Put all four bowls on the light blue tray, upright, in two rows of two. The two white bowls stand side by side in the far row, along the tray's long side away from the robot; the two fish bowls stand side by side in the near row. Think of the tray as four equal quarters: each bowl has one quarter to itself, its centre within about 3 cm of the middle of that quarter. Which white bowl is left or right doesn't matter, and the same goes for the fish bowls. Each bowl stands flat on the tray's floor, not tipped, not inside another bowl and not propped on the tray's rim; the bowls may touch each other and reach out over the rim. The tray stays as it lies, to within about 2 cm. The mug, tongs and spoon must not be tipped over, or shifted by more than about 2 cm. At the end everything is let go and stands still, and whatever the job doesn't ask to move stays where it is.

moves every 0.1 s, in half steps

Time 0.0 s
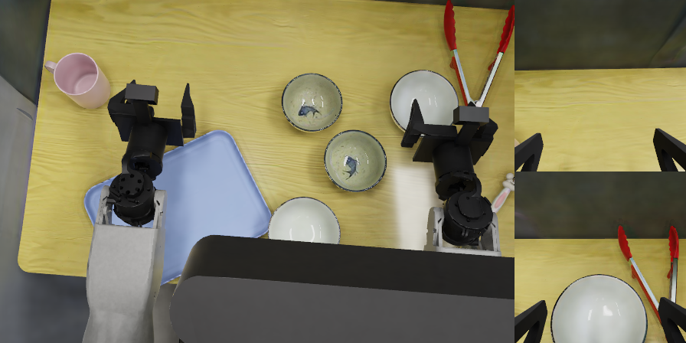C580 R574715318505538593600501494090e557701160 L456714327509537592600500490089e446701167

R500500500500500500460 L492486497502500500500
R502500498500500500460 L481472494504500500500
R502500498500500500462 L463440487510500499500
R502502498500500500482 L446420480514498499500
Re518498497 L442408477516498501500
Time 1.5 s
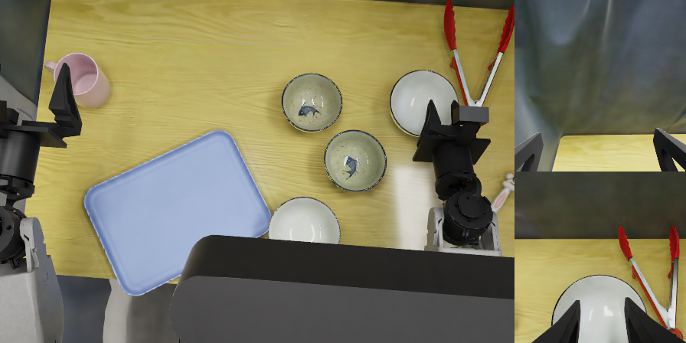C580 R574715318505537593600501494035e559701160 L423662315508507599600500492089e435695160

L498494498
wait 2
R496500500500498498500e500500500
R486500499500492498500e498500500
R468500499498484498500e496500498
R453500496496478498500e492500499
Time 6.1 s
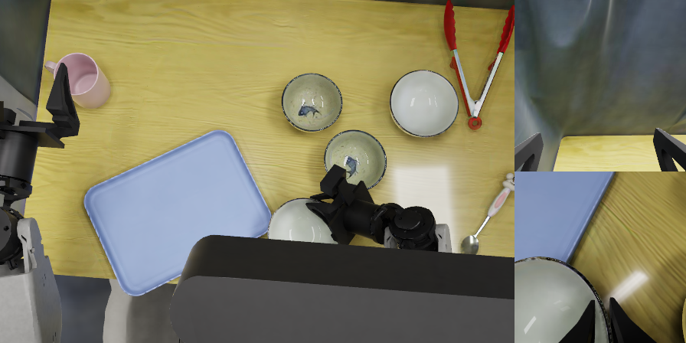C580 R520739279433568531560524577012e550698154 L423661315508507599600500492089e435695160

R498442502
R498436502e524504502
R496460502e520502502
R498482500
R500496502
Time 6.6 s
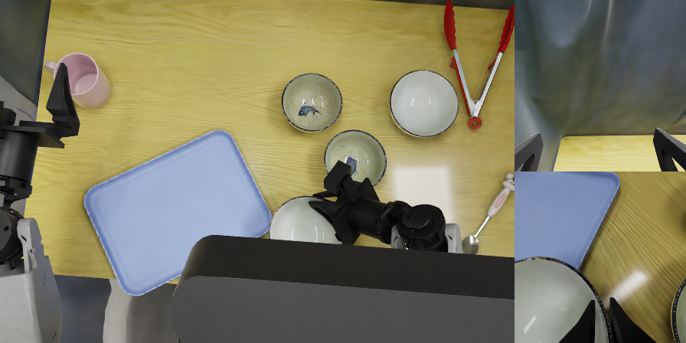C580 R520730278434568531560524577012e553698154 L423661315508507599600500492089e435695160

R498496502
R498496502
R498496502
R498496502
R498496502
R500496502
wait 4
R485500509500492500490
R471500518500486500490
R439500541500472498490
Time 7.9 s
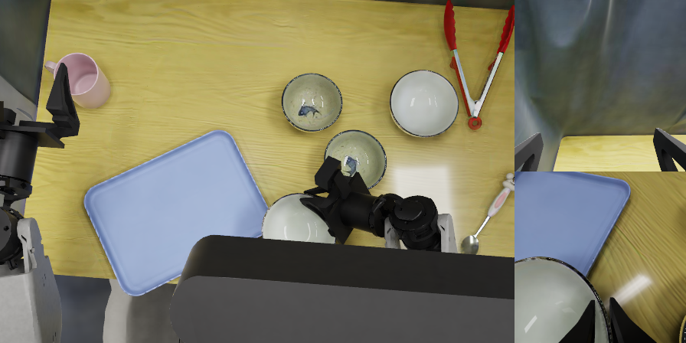C580 R515729280431567526554525581012e555701159 L423661315508507599600500492089e435695160

R421502559502462498490
R398500575502454498490e517554651
R387498588502452498490e504550674
R371498595502452498490e490542688
R354496600502452498490e481532700
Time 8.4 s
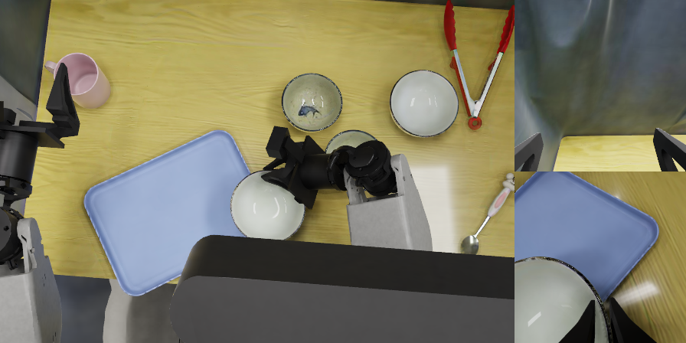C580 R497730291426567507531525592012e558709183 L423661315508507599600500492089e435695160

R342496607502456498490e467522705
R333496614502458498490e455510712
R339502610502464498490e450500697
R346508605502468498490e447492683
R371504587502476498490e456488652
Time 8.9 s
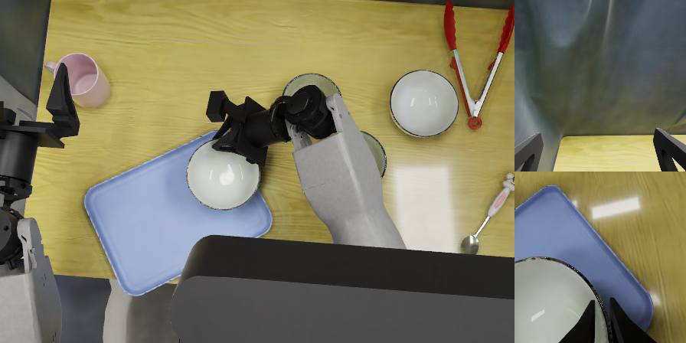C580 R475731305427567493513525596012e553711208 L423661315508507599600500492089e435695160

R400502571502482498490e468486619
R440496547504490498490e480490576
R478496526
R499500508
R502510496
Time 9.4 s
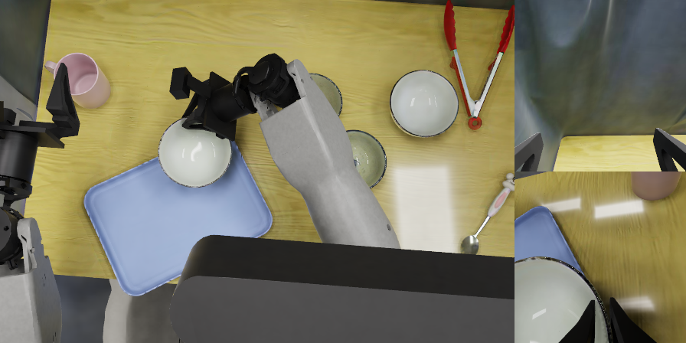C580 R464729313428568490507523597012e549709222 L423661315508507599600500492089e435695160

R502508498
R502506498
R502506498
R500504500
hold
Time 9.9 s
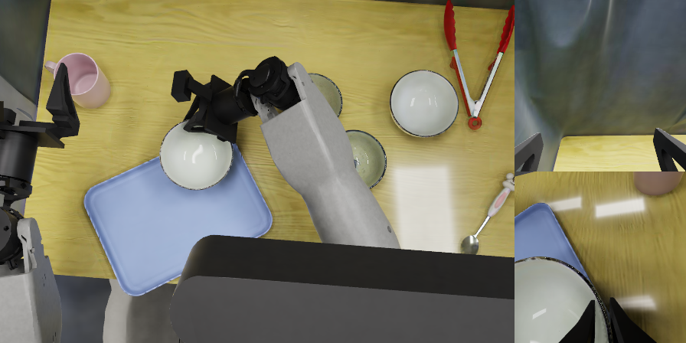C580 R464731312428568489507523597012e549709221 L423661315508507599600500492089e435695160

hold
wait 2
R498514500
R498528500
R496532500
R496528498e512500503
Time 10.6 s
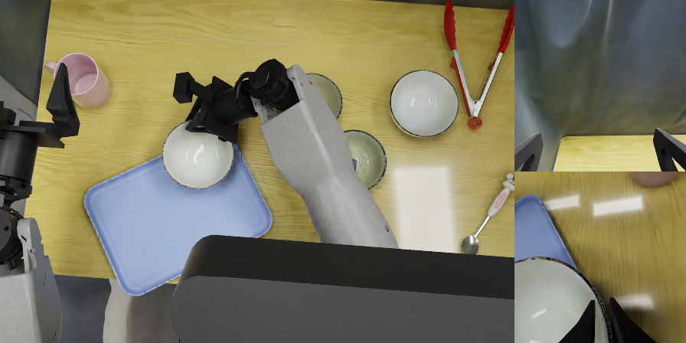C580 R464736313428569490508523597012e549709221 L423661315508507599600500492089e435695160

R496518496e517500507
R500514496
R504508506500500500514
R502502506500500500514
R500498502500500500513
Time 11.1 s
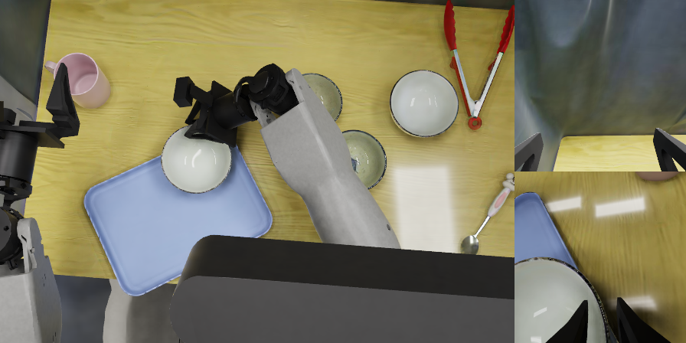C580 R464738313427568489508524597023e550710221 L423661315508507599600500492089e435695160

hold
hold
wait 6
R500476506
R501454510
R511428515504502500500
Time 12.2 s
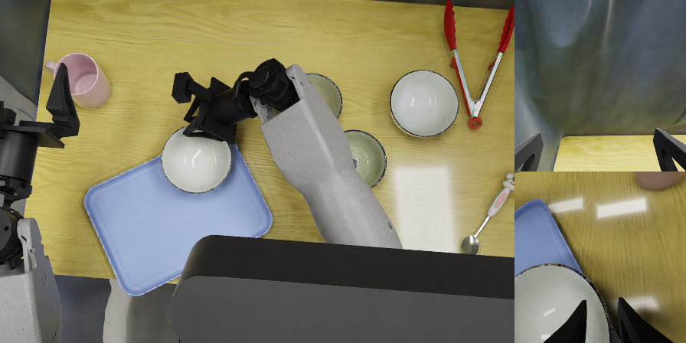C580 R464732313427568489508525597025e551710221 L423661315508507599600500492089e435695160

R519418516506504500500
R559446491512510499511
R596478470518518497511
R628510443520524494506
R630526425517524493500
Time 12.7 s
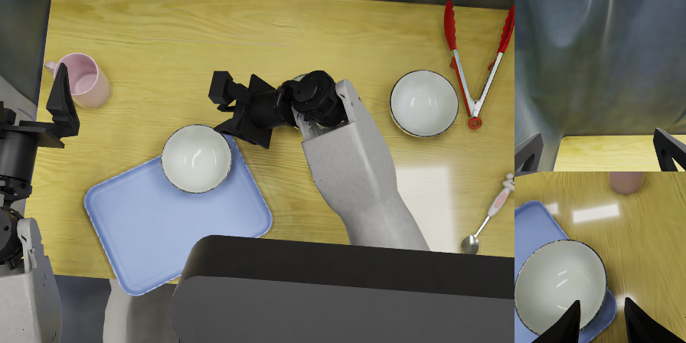C580 R479720312427568506519512598035e560711213 L423661315508507599600500492089e435695160

R632520425521526492500e548494329
R644510426525528492500e541480318
R656508421529532490500e540466304
R658508419527532488500e540456306
R642510426523528488500e536456330
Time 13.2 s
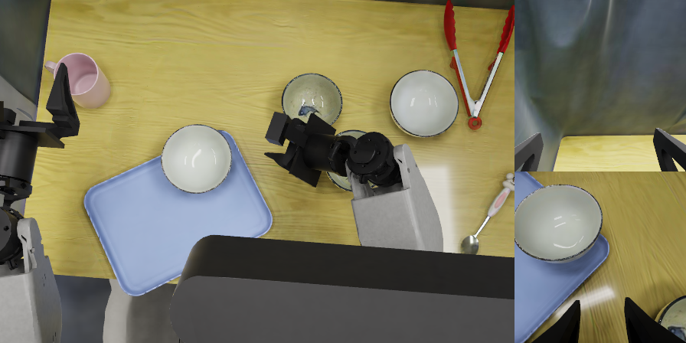C580 R504723301433569529536496593035e568709183 L423661315508507599600500492089e435695160

R638516424521526488500e532446331
R605512439517520491500e523454370
R603516439515520489500e520450374
R570514452509514493500e513460411
R547512462506508496500e507470435
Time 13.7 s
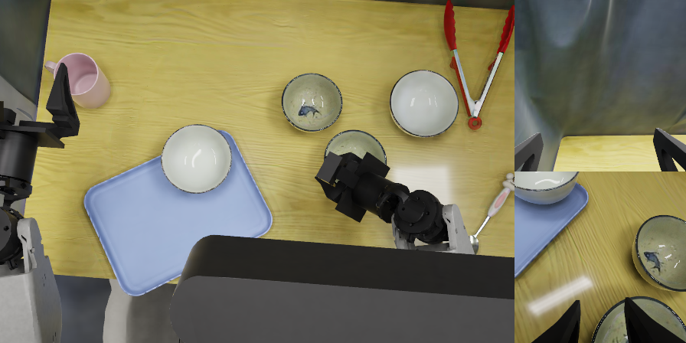C580 R525726291443569545549483586035e572701160 L423661315508507599600500492089e435695160

R530508473504506498500
R517500493
R508500497
hold
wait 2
R498516504
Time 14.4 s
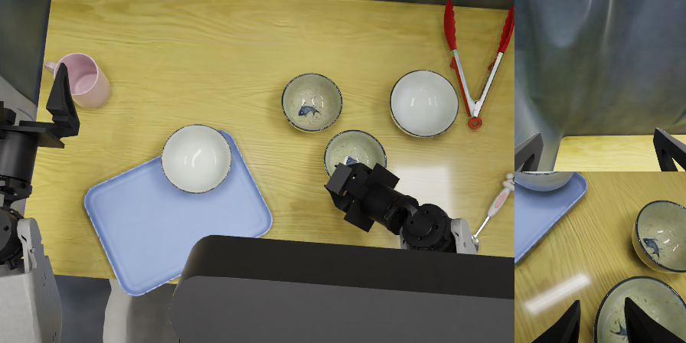C580 R528727288445568548550481584035e572698155 L423661315508507599600500492089e435695160

R499534508
R501550510
R505560510
R505552510
R505542510
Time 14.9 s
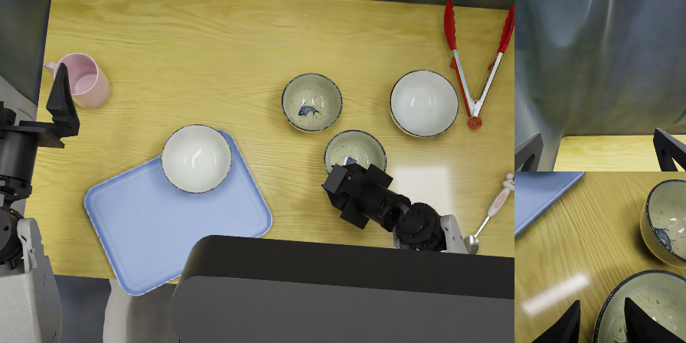C580 R529738290445568548550481584035e571699156 L423661315508507599600500492089e435695160

R502520506500500500465
R502506504500500500465
R500500502500500500480
R500500502500500500489
R502500502500500500489
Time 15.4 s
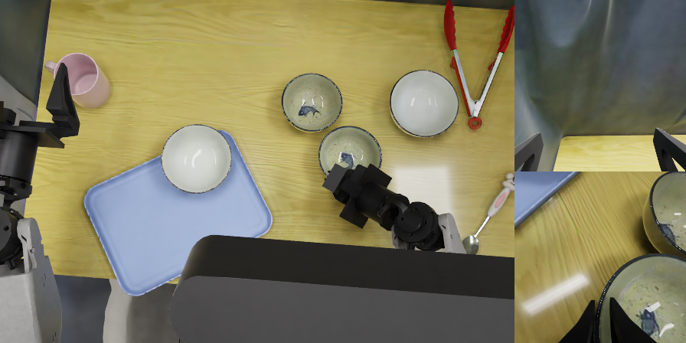C580 R529740291445568548550481585012e571699157 L423661315508507599600500492089e435695160

R502500502500500498489
R500482502
R502462502
R500444502
R500436504
R500458504
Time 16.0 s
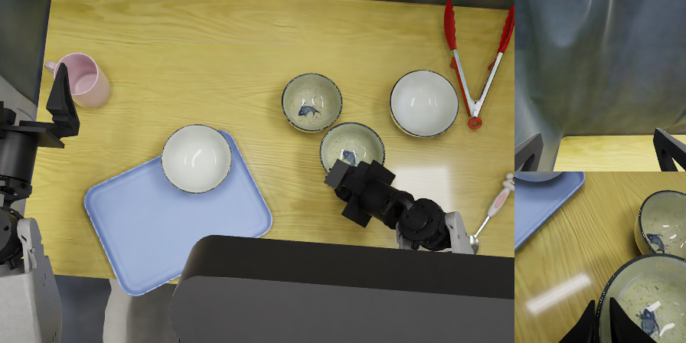C580 R528732290445569547550483585012e571700157 L423661315508507599600500492089e435695160

R500482504
R502498502
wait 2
R489498491502492500490
R476496482502486500490
R449496460500468500490
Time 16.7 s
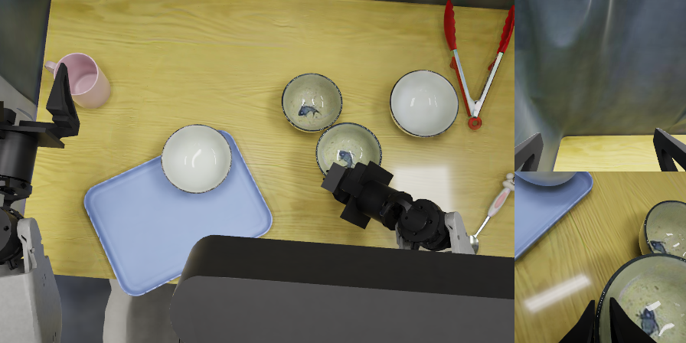C580 R525730288442569543544482588012e574699158 L423661315508507599600500492089e435695160

R425496446500456500490
R419496441502448500490
R423494444502448500490
R427496446502446500490
R428498450504448500490
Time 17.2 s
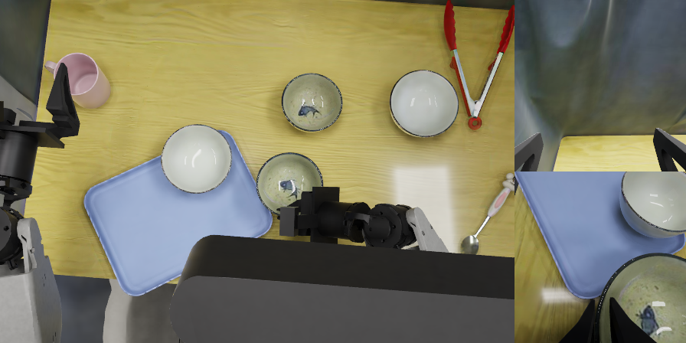C580 R504730271428568512499482598012e584701165 L423661315508507599600500492089e435695160

R430498454504448500490
R430498452502448500490
R437498461502452500490
R443500467502456500490
R458508477502466500490
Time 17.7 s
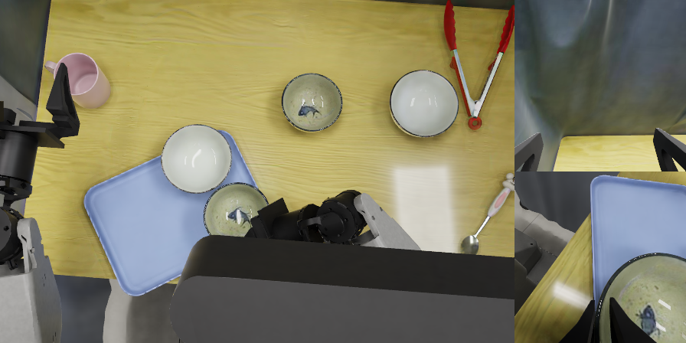C580 R488730259430569480458482589012e586705179 L423661315508507599600500492089e435695160

R467514487502476500490
R482522496502490500490
R492526499
R496524500e513498507
R498524498e513498509
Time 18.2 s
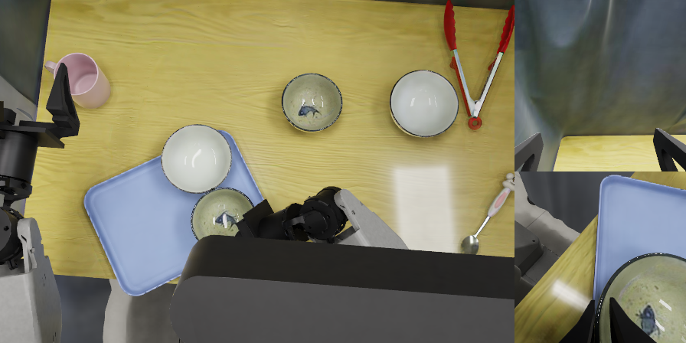C580 R484735258431569477452481585012e585706183 L423661315508507599600500492089e435695160

R500520496
R502516502
R498506502500500502514
R496500500500500502514
R496498500500500502513
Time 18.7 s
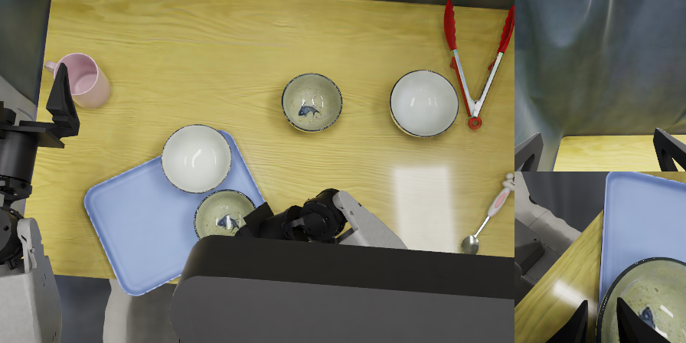C580 R484739257432569476451481585023e587706183 L423661315508507599600500492089e435695160

hold
hold
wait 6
R502480496
R503458494
R512434497500502500500
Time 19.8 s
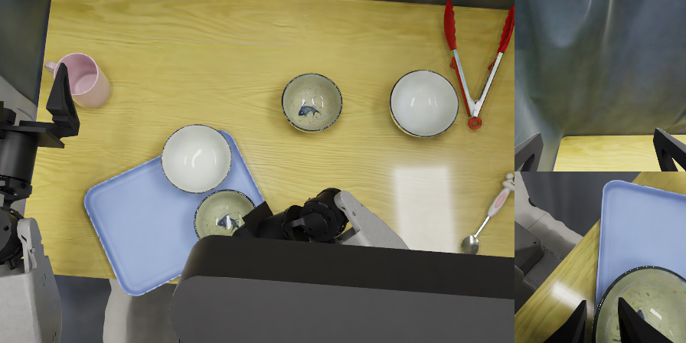C580 R484734257431568476451480585025e587706183 L423661315508507599600500492089e435695160

R518424501500506498500
R537444535500522498511
R552470566500536498511e524492494
R568496589500546498506e517492489
R574504594500550496500
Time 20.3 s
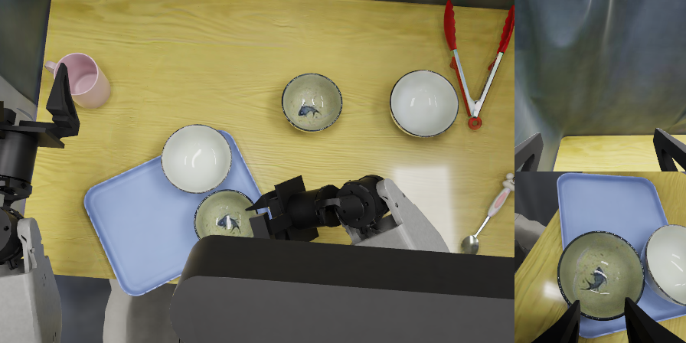C580 R494722270427568493472479594035e590705183 L423661315508507599600500492089e435695160

R572506598500552496500
R564504595500550498500
R566502599500552500500
R571506600498554498500
R576508588498550498500
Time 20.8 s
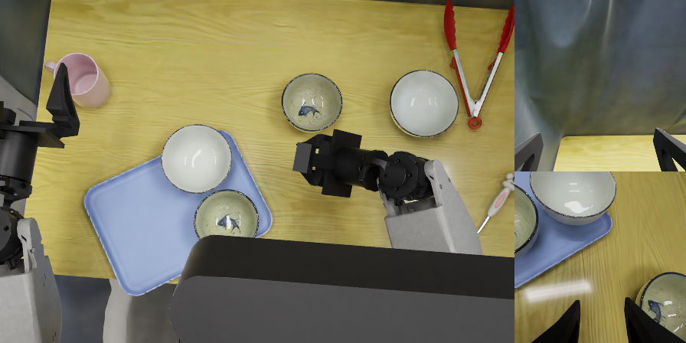C580 R515722299435570531522478595035e584706181 L423661315508507599600500492089e435695160

R577504580500546498500
R590504567500542496500
R597506556498540496500
R608506541498538496500
R613508529498536496500
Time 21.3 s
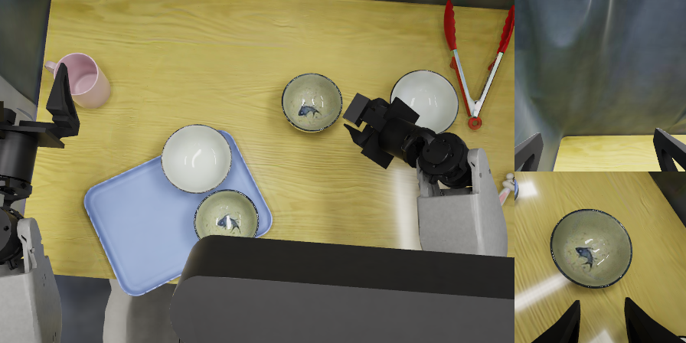C580 R540722315453571552554476581035e578707181 L423661315508507599600500492089e435695160

R605516513498528496500
R593522504498522498500
R564520499496514498500e491498489
R538512497496508498500e489500493
R510506497
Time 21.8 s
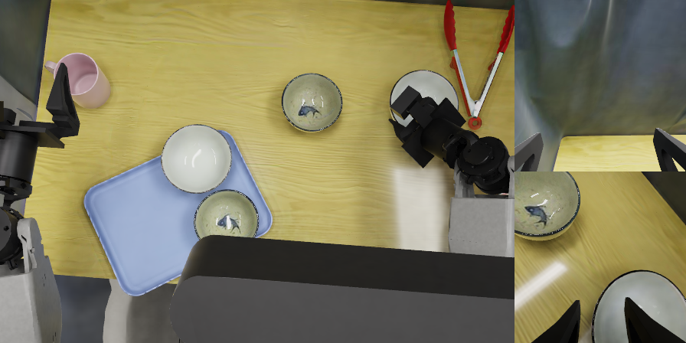C580 R558725316463573558565476572035e578707179 L423661315508507599600500492089e435695160

R502504498
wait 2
R504520498
R508538497
R510554501
R510562503
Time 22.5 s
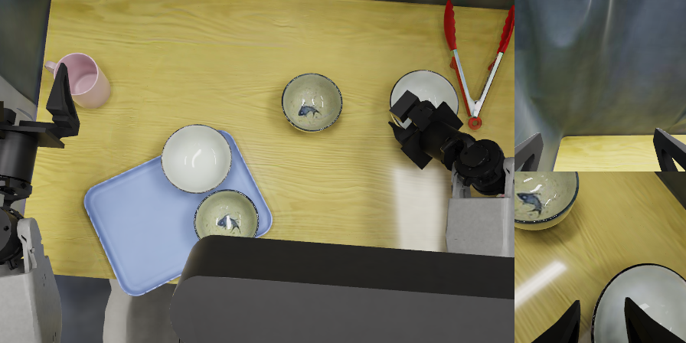C580 R559731317463573558565476572035e576707178 L423661315508507599600500492089e435695160

R507554507
R507542507
R502522504500500500465
R500506502502500500465
R500498504502500500480
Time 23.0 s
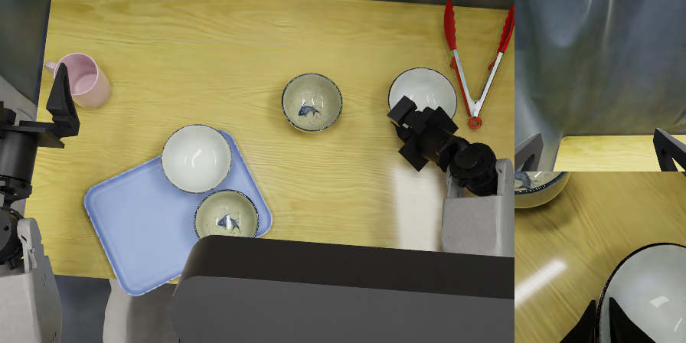C580 R561740318463573557565476572011e575707178 L423661315508507599600500492089e435695160

R500498500500500502490
R498500500500500502490
R498498500500500500490
R498474500
R500450500
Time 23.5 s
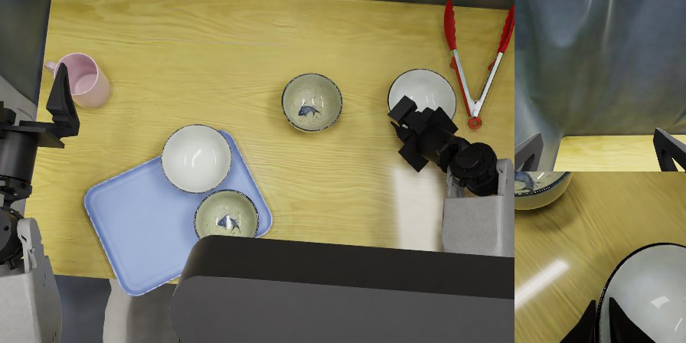C580 R560739317462574556566479572011e576707179 L423661315508507599600500492089e435695160

R500410504
R505384510
R507386511506500498490
R507402511506500498490
R504446506e503502516
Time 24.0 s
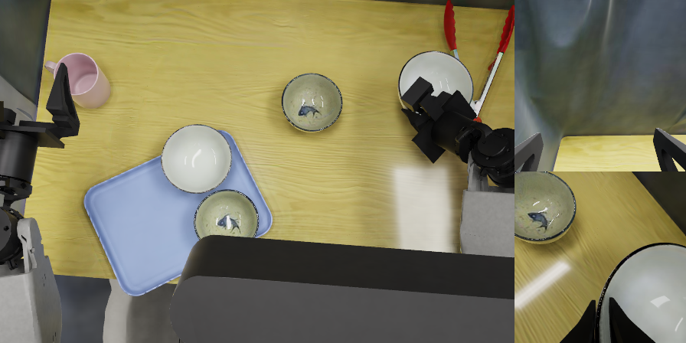C580 R560717317462574556565479573011e580707182 L423661315508507599600500492089e435695160

R504478506e495502506
R504494506
R498496504
R498494504
R500494504
R500494504
R500496502
R500496502
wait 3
